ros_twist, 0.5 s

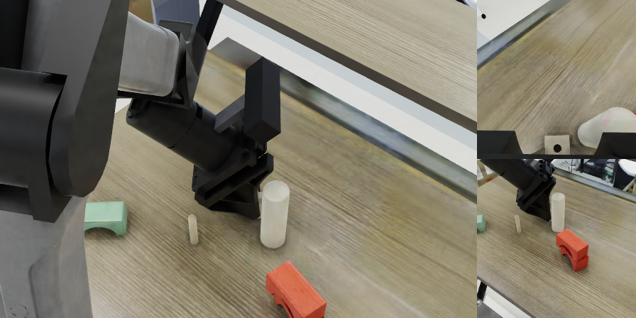R 330 83 13, 45 -57 -69, -78 -63 1, 26. Camera -18 -200 621, 49 42 -76, 65 -76 0

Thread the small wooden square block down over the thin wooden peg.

twist: {linear: {x: 0.003, y: 0.003, z: 0.008}, angular: {x: 0.01, y: -0.01, z: 0.00}}
gripper: {position: 0.016}
